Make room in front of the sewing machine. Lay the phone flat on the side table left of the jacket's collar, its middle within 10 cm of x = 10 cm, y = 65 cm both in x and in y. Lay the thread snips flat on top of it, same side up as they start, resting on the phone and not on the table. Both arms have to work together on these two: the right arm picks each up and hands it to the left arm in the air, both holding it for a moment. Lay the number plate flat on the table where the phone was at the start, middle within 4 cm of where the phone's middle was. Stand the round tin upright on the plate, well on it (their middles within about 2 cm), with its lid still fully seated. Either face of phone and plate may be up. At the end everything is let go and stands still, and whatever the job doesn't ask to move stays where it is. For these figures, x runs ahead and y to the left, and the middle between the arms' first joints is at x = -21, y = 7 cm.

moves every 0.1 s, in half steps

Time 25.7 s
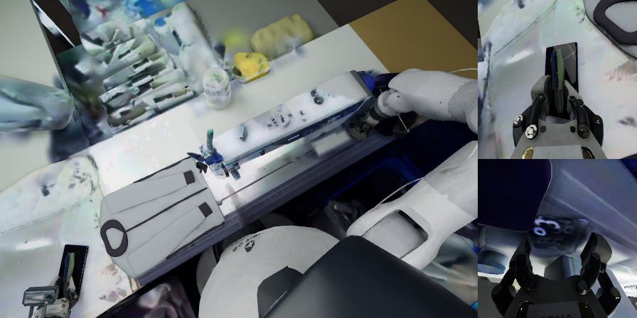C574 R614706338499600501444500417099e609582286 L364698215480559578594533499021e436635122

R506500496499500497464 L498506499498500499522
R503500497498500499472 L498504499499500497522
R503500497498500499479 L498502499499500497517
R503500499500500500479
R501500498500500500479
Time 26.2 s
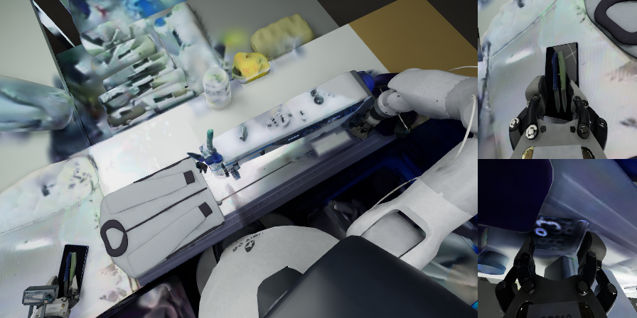C574 R615706338500600501444500417084e606580287 L363699215481559578595532499041e436635122

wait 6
R492498488 L503480488
R486498477 L506458476
R475486448500506500490e466460483 L507426468
R469472426500510500490e454442471 L508408462
R475462402501512498490 L506416466
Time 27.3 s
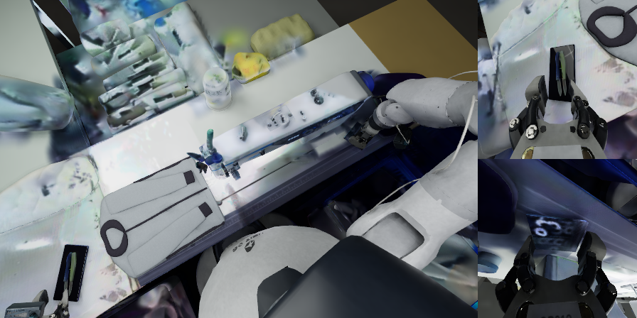C574 R611702325501600500441501420084e601573283 L365686207482560578595531499041e442631119

R480460391500514500490 L503432473
R486490431499508502490 L503460488
R493522482 L498482499e509508500
R497532503e488516534 L501494503e506512501
R497528503e478514536 L500492504
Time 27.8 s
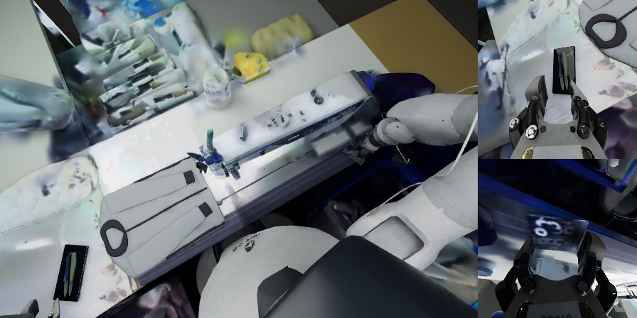C574 R608704313500600500437500422084e598569279 L366680204481560577595531499041e445630117

R501518503 L500494504
R500510504 L500494504
R498506506502500501515 L500494504
R498502506502500501515e490502509 L498496504
R498500506502500501512e488500508
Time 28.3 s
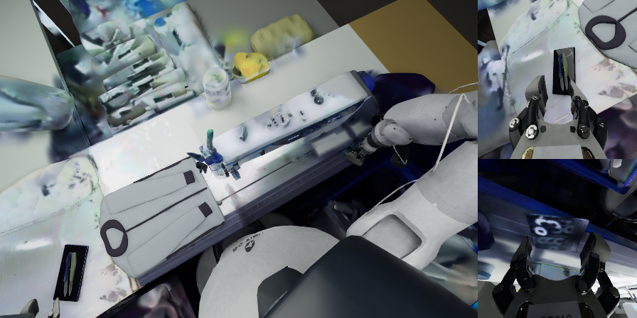C574 R609706314500600500437500422096e596570282 L366679205481560578595532499041e445630117

hold
hold
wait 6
R499478502499502502500
R499456502499504502500
R508452517501526507460
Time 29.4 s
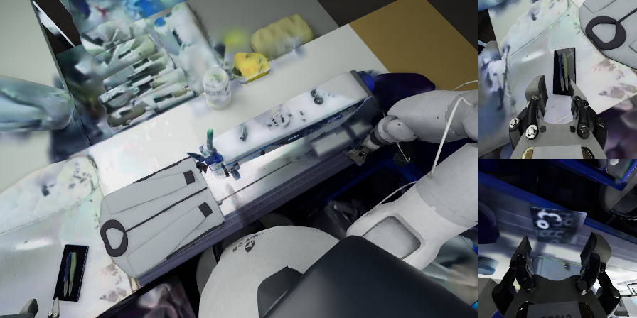C574 R608700315498600500433499426092e594568280 L366679205481560578595532499041e445630117

R512460527503546514460e494490489
R520476535502552516460e506504502
R522490534500552515460
R519500528498552519460
R519500528498550521461
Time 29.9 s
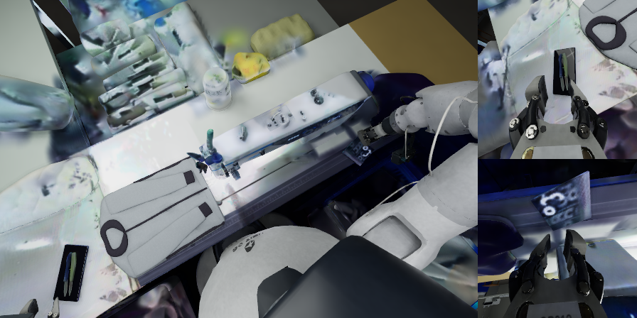C574 R611696323482598506408485464016e596569280 L366679205481560578595532499041e445630117

R519498528495550522476
R519496528495550522493
R519496528494550524500
R519498526493550525500
R517496527493550525500
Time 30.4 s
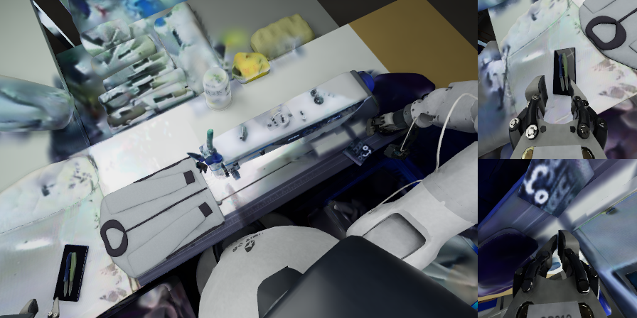C574 R614695331465593513407464510000e605575281 L366679205481560578595532499041e445630117

R517494527493550527500
R516494529494548528500
R516494529494548528500
R514494528494548530500
R516494529494546530500
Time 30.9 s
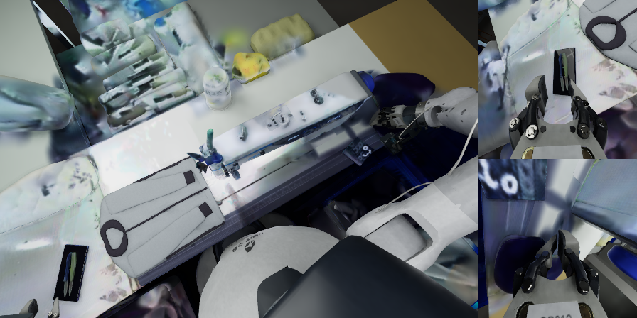C574 R618693338451583527433445550000e616581278 L366679205481560578595532499041e445630117

R516494529493546532500
R515492531493546532500
R516492533493546532500
R517490536493546532500
R518490538490546533500
